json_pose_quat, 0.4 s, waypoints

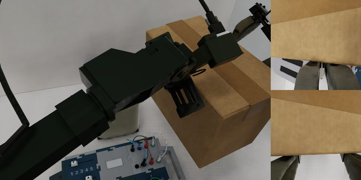R 321 -314 399, 19 55 -81, 92 19 34, 68. L 282 -138 398, 48 -38 -79, -88 -19 -44, 0. Camera -17 25 747, 64 -15 -75, -23 -97 0
{"right": {"position": [0.321, -0.314, 0.399], "rotation": [0.092, -0.567, -0.765, -0.291], "gripper": 0.068}, "left": {"position": [0.282, -0.138, 0.398], "rotation": [0.021, -0.701, 0.636, -0.322], "gripper": 0.000}}

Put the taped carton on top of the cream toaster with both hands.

{"right": {"position": [0.388, -0.225, 0.408], "rotation": [0.094, -0.581, -0.748, -0.308]}, "left": {"position": [0.361, -0.078, 0.410], "rotation": [-0.001, -0.666, 0.667, -0.334]}}
